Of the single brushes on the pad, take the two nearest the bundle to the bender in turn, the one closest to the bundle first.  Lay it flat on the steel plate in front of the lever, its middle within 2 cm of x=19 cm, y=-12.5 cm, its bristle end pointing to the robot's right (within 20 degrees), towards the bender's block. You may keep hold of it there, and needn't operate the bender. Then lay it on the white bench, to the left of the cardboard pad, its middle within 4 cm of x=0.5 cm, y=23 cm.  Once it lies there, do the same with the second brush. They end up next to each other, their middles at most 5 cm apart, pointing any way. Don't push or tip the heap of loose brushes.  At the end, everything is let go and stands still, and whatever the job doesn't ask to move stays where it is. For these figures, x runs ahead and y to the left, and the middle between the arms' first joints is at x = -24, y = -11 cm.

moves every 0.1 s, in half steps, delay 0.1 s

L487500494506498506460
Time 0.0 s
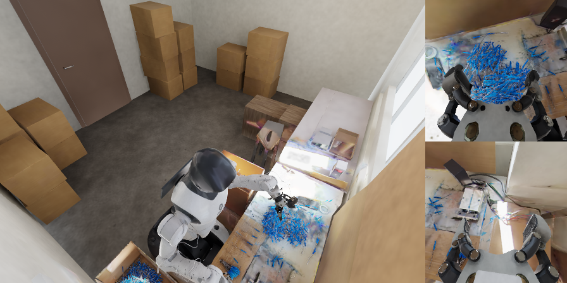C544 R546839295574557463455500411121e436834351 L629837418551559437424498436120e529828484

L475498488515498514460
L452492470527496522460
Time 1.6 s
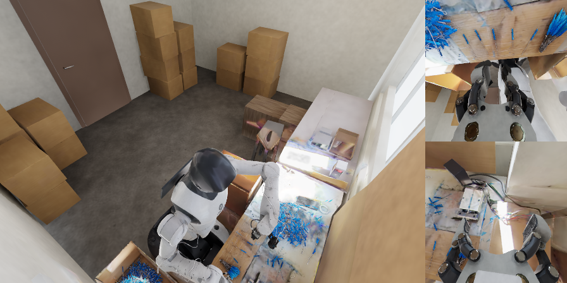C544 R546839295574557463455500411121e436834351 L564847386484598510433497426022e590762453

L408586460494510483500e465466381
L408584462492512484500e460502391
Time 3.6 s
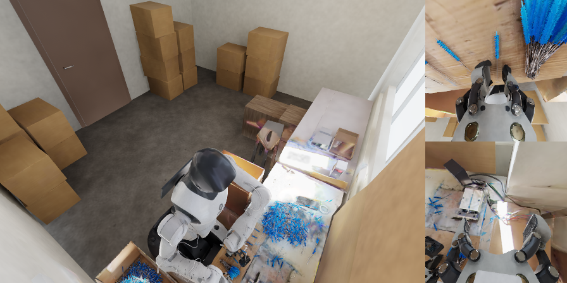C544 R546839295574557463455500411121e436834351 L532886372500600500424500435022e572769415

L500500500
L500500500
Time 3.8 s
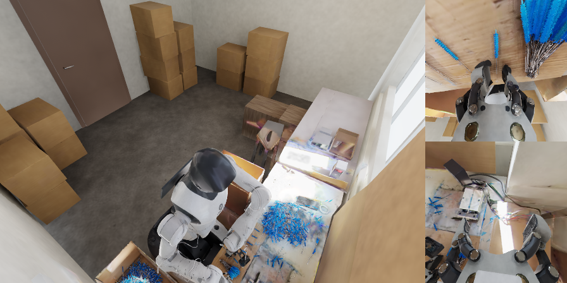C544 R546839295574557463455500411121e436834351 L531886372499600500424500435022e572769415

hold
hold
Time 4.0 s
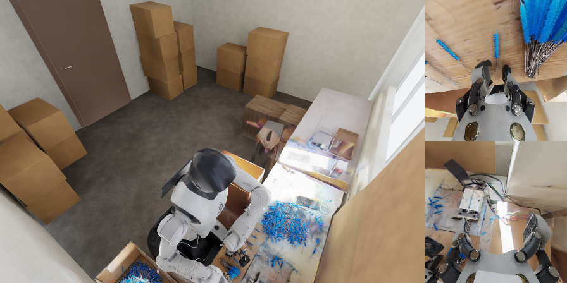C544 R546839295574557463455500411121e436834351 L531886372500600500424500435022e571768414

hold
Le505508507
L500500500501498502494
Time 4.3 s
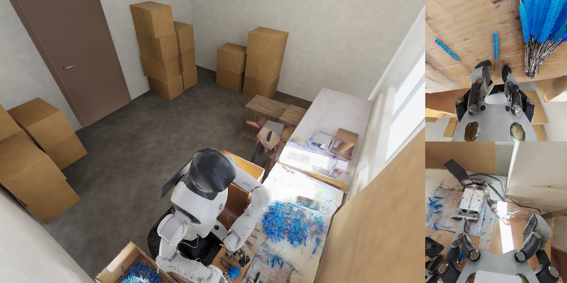C544 R546839295574557463455500411121e436834351 L531886372500600500424500435022e571768414

L500500500501498502494e499496498
L498500501501500502489e496492495
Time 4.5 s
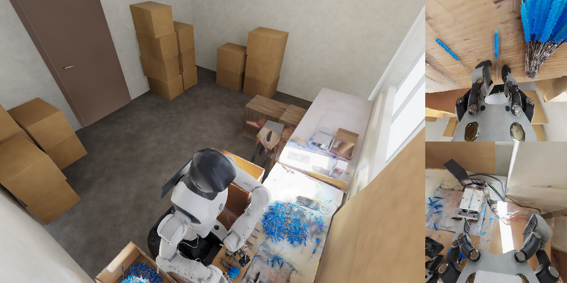C544 R546839295574557463455500411121e436834351 L531886372499600500425500434019e572769415

L500500500500502500490
L500500500500500500492
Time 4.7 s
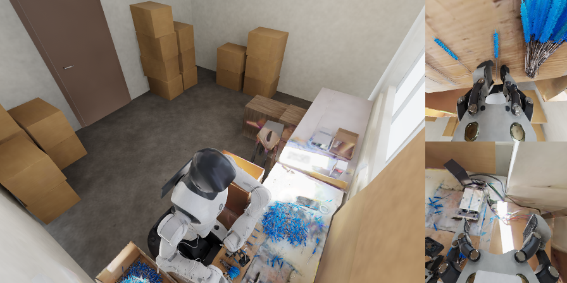C544 R546839295574557463455500411121e436834351 L531886372499600501425500434012e571768414

L501500497500500500495
L501498497500500500495
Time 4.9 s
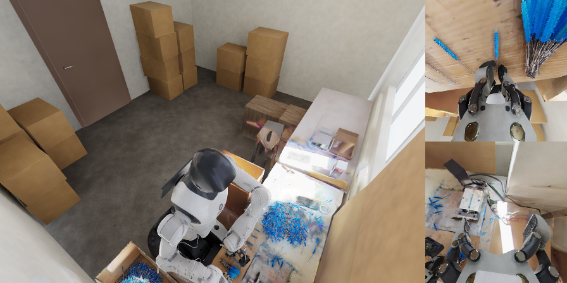C544 R546839295574557463455500411121e436834351 L531886372499600501425500434002e571768414

hold
hold
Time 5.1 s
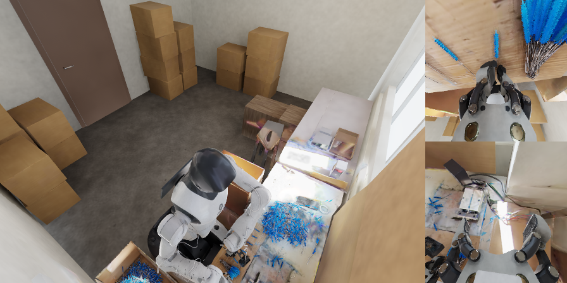C544 R546839295574557463455500411121e436834351 L531886372499600501425500434001e571768414

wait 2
L500500500498500501504
hold
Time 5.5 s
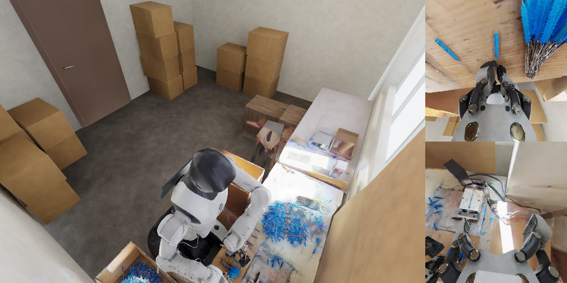C544 R546839295574557463455500411121e436834351 L531886372499600501425500434001e571768414

hold
hold
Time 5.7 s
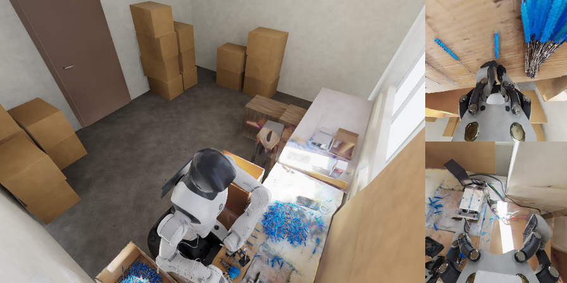C544 R546839295574557463455500411121e436834351 L531886372499600500425499434001e571768414

Le488482485
L500502500e485478480
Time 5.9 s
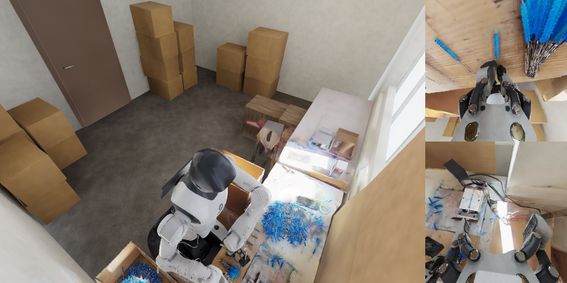C544 R546839295574557463455500411121e436834351 L531886372498600500425499434001e571767414

L504500501
hold
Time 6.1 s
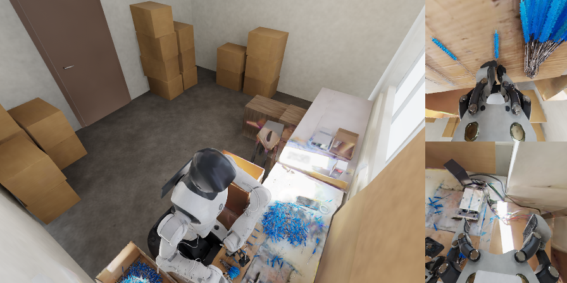C544 R546839295574557463455500411121e436834351 L531886372499600500425499434001e570765412

hold
hold
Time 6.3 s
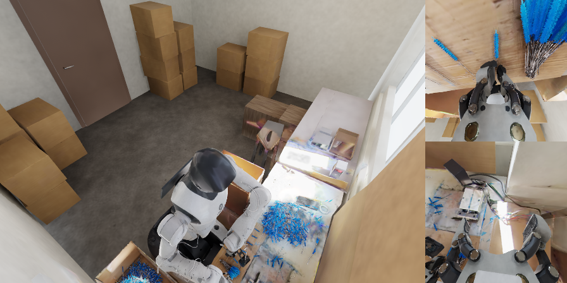C544 R546839295574557463455500411121e436834351 L531886372499600500425499434001e570765412

hold
L500478500
L502456499
L503448497
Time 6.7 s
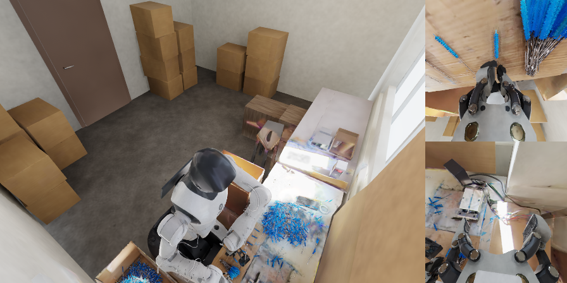C544 R546839295574557463455500411121e436834351 L531882373499600500424499434001e570762413

L503452497e495448498
L499472498e491462493
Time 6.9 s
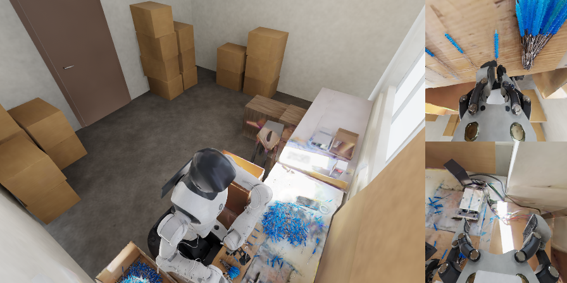C544 R546839295574557463455500411121e436834351 L531879372499600500425499434001e571759413

L506488498
L501500502
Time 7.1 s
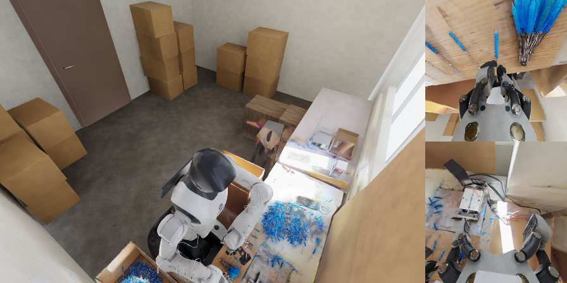C544 R546839295574557463455500411121e436834351 L531876372499600500425499434001e570756412

hold
hold
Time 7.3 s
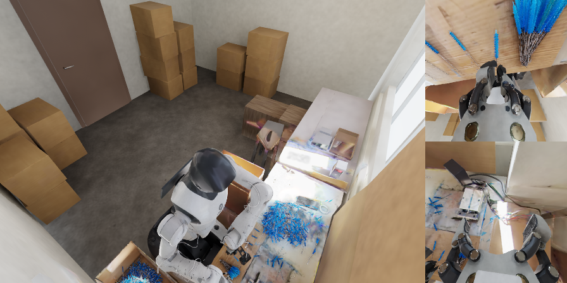C544 R546839295574557463455500411121e436834351 L531876372499600500424499434001e570755412

L511500496500510500500
L522498490500520500500
L547496482499538498500
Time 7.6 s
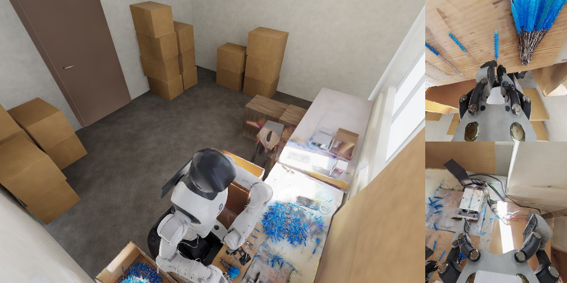C544 R546839295574557463455500411121e436834351 L532876372498600500421499438001e569754412

L561494475499550498500
L577494471501556496500
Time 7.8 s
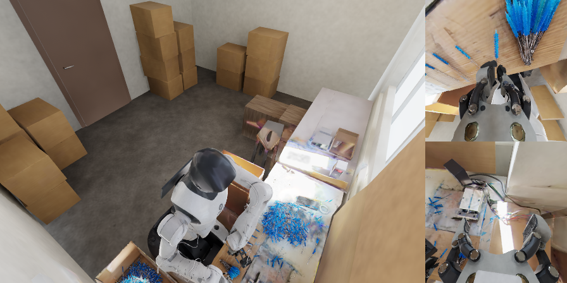C544 R546839295574557463455500411121e436834351 L536876370497600500412498452001e567751410

L581494470499560496500e497488499
L582492469499562496500e509500507
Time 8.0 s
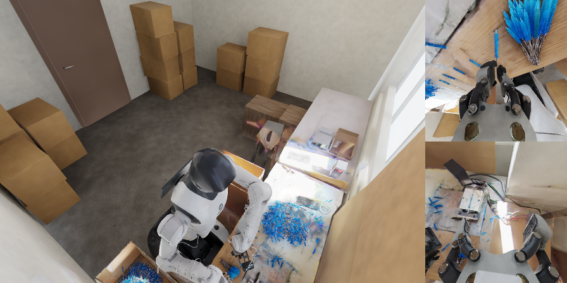C544 R546839295574557463455500411121e436834351 L543875367498600500404498472001e566749409

L577494471500560500500
L577496471500562500500
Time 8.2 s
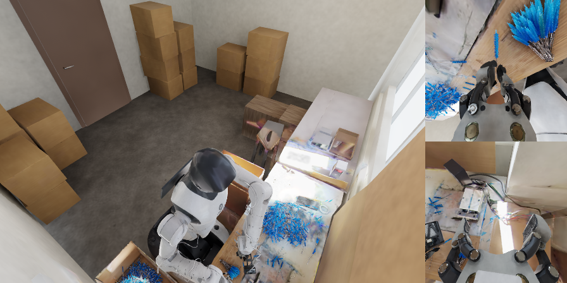C544 R546839295574557463455500411121e436834351 L551875364498600500400498496001e566748410

L579496471499562498500
L574496470499556496500e513522508
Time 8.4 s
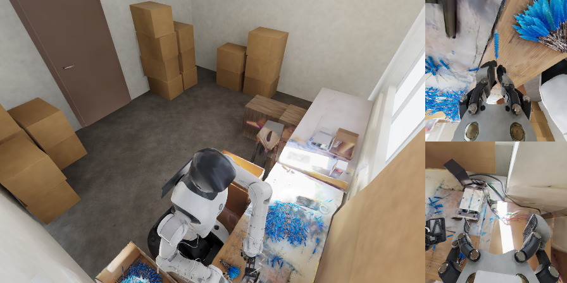C544 R546839295574557463455500411121e436834351 L558874361498600501402498519001e566749410

L567500473499552496500e519532512
L547520475499538503500
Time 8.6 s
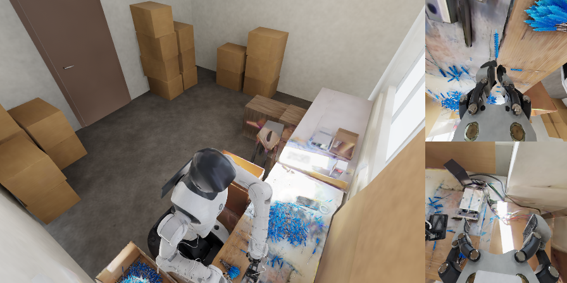C544 R546839295574557463455500411121e436834351 L565874359500600501408500540001e567751410

L538536474499530503500
L523548481500518500500
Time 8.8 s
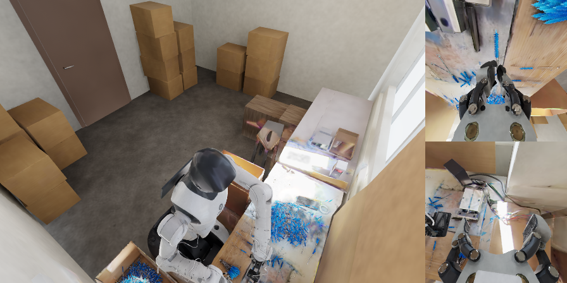C544 R546839295574557463455500411121e436834351 L570876356499600500415499552001e568755410

L508552487499506498500
L499542492e502556506
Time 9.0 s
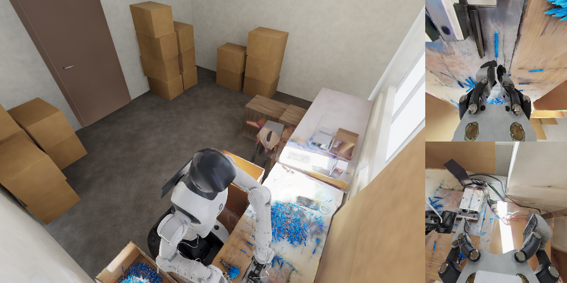C544 R546839295574557463455500411121e436834351 L572880354499600500417499556001e567760409

L499528496e508546510
L496512495
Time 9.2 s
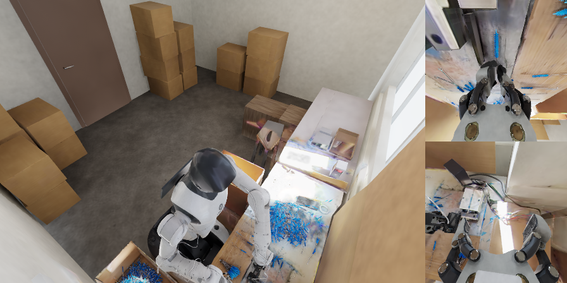C544 R546839295574557463455500411121e436834351 L572884354501600501418500557001e566765409

L500500500500500500500
L500500500
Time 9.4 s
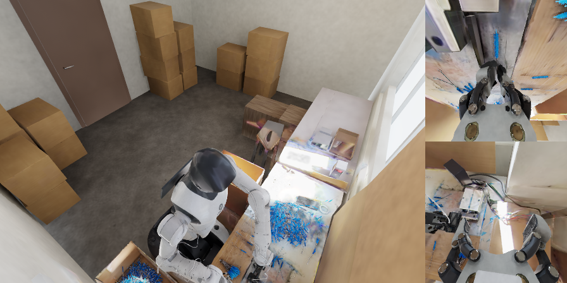C544 R546839295574557463455500411121e436834351 L572884353500600500418500557001e567766409

hold
hold
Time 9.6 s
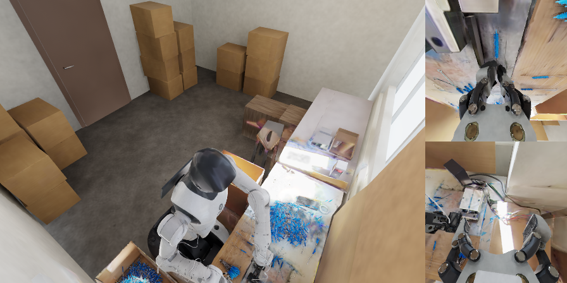C544 R546839295574557463455500411121e436834351 L572884353500600500418500557001e567766409

hold
hold
hold
L500502500
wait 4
L499480504
L496458508
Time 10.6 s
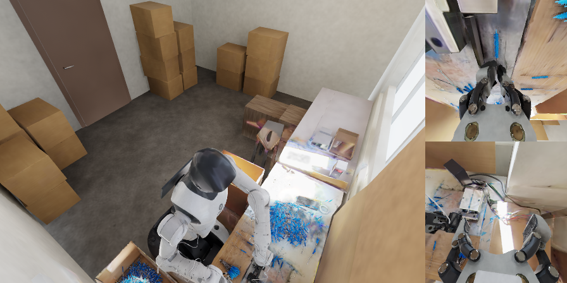C544 R546839295574557463455500411121e436834351 L572884354500600501418500557001e567765409

L497440535498496501500
L498436562498492501500e551426554
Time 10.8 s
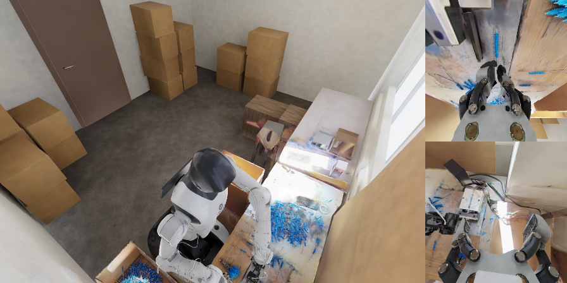C544 R546839295574557463455500411121e436834351 L571880355500600501417500557001e569760411

L497454602501488502500e561434578
L494472623499486503500
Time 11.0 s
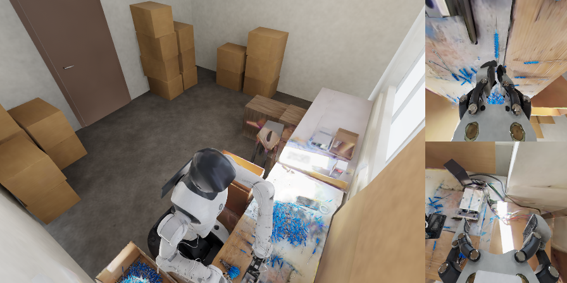C544 R546839295574557463455500411121e436834351 L572873366501600500415501552001e575752419

L493488638501486502500
L498494640500486500500
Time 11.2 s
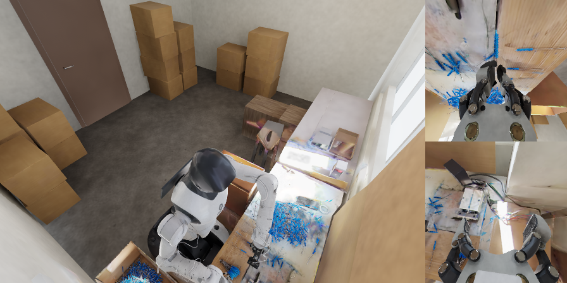C544 R546839295574557463455500411121e436834351 L571872376500600500413500549001e579748425

L502498639501486502500e542480604
L505498642501486502500e539488613
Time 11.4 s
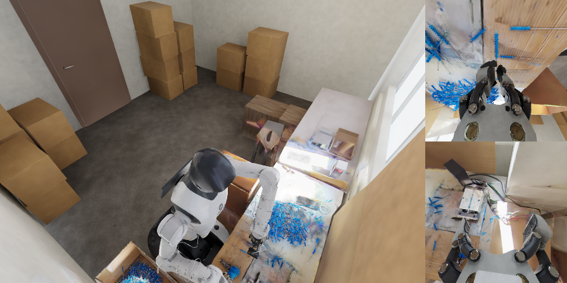C544 R546839295574557463455500411121e436834351 L572872390501600500410501544001e583745434

L510498638501484502500
L516500636501486502500
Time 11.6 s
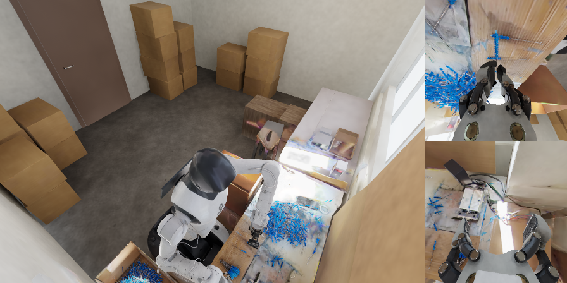C544 R546839295574557463455500411121e436834351 L573872404501600500408501540001e587743446

L531500633500486500500
L540500634500486500500e501492631
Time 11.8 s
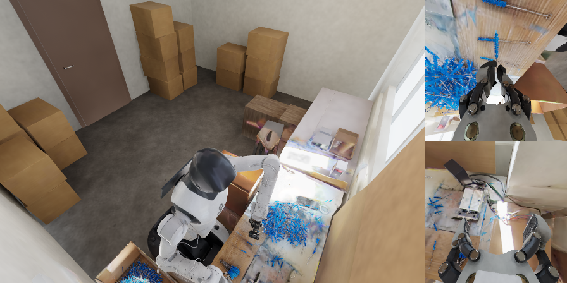C544 R546839295574557463455500411121e436834351 L576873421500600500406500535001e588741459

L545504630501488502500e492500634
L545508628501488502500
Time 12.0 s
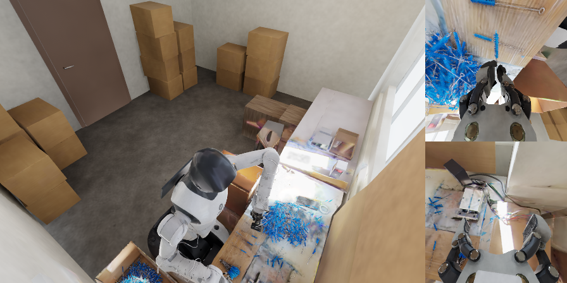C544 R546839295574557463455500411121e436834351 L580873431501600500405501532001e588740468

L542522608500488500500
L536536591500490500500
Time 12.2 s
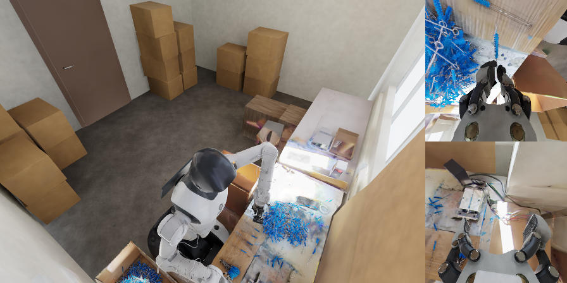C544 R546839295574557463455500411121e436834351 L584874443500600500404500529001e587741479

L521548554
L508554529e509546507
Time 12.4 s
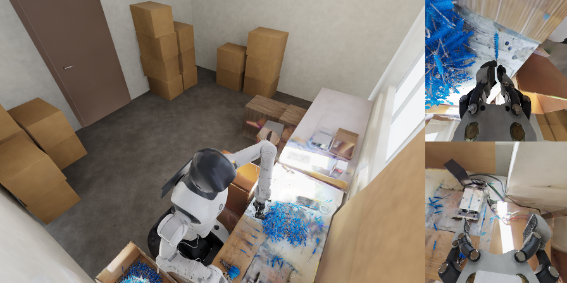C544 R546839295574557463455500411121e436834351 L587878450500600500404501526001e586743483

L500542506e507540502
L498528501
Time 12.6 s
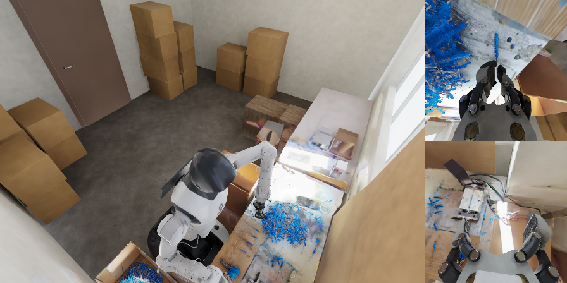C544 R546839295574557463455500411121e436834351 L588883453500600500403500526001e587746483

L499512498
L501504497
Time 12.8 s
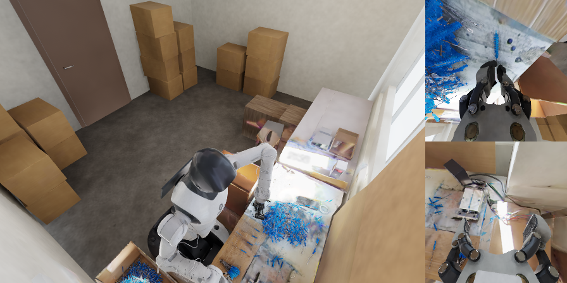C544 R546839295574557463455500411121e436834351 L588885453500600501403500526001e587749483

L501500496
hold
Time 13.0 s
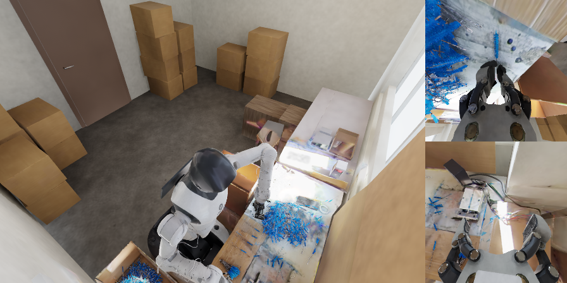C544 R546839295574557463455500411121e436834351 L588886453500600500403500526001e587749483

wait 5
L500498500500498500521
L500494500500498500521
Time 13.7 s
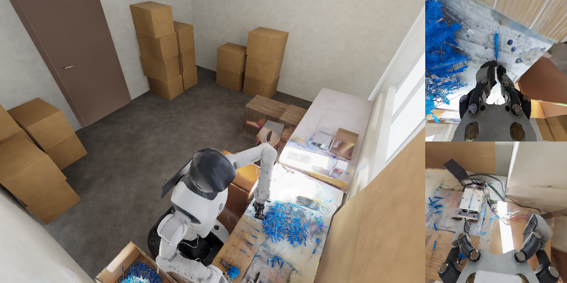C544 R546839295574557463455500411121e436834351 L588886453500600500403500526003e587749483

L502474499500498500515
L503456501
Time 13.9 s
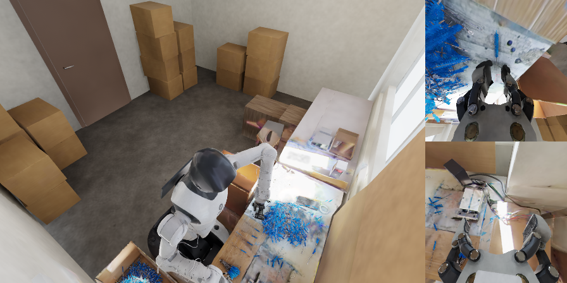C544 R546839295574557463455500411121e436834351 L588884453500600500403500525020e587747484

L490444484500490500500
L479438465500480500500
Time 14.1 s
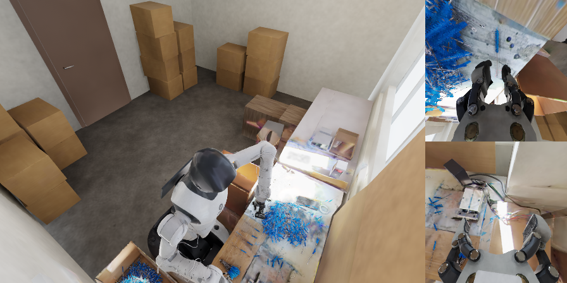C544 R546839295574557463455500411121e436834351 L587880452500600501403500524020e586745486

L461456429498464501500
L446474400497450499500e512526481
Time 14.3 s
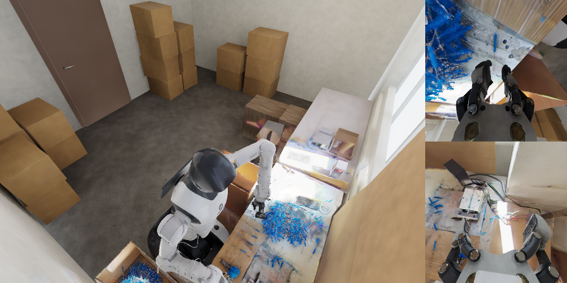C544 R546839295574557463455500411121e436834351 L585875448500600501401500513020e585743487

L432492388498446501500e524548458
L424500385499444503500
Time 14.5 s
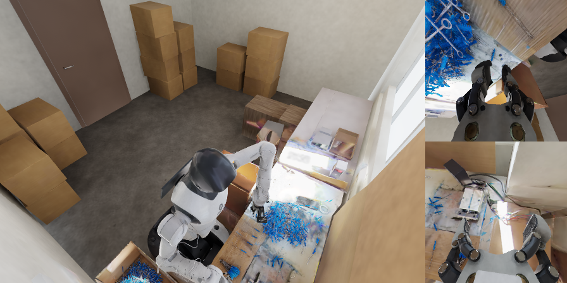C544 R546839295574557463455500411121e436834351 L580872438501600500400501493020e587745484

L422504385499444503500
L424504385499444503500
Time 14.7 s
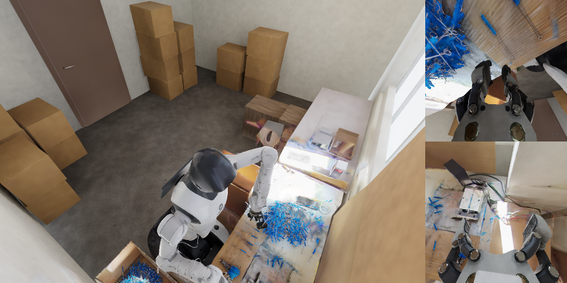C544 R546839295574557463455500411121e436834351 L573872426501600501404501472020e589751477

L427506386499444503500e511590433
L428506383498444501500e500604434
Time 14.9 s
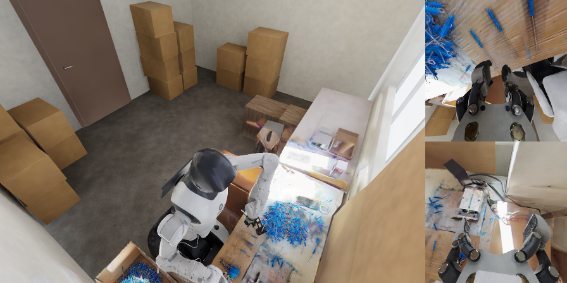C544 R546839295574557463455500411121e436834351 L566873415501600501412501452020e591758469

L425506386497444503500
L425504388497444503500
